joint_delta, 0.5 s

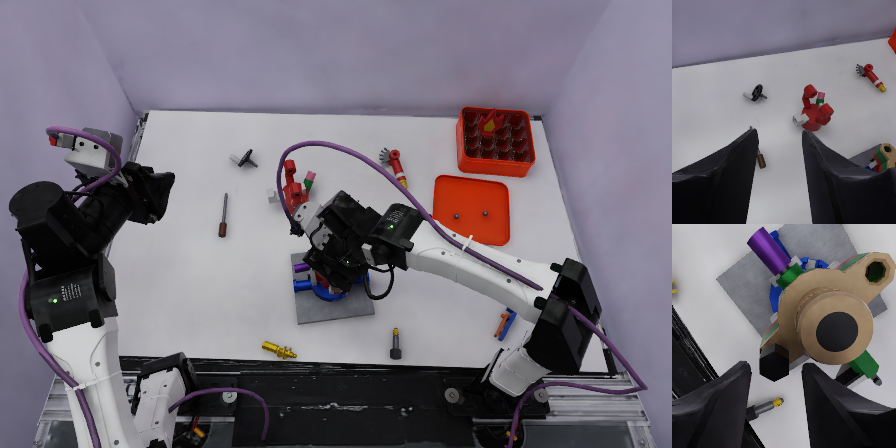R joints 56 92 80 -48 -3 -5, 200 7 170, 24 44 -87, 88 -47 0, 36. L joints 18 45 68 -31 36 -1, 258 286 401, 95 -30 -12, -29 -95 9, 32. Camera -166 15 965, 51 0 -86, 0 -100 0

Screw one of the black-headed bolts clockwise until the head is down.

R501503483524498502501 L500499500500500500499
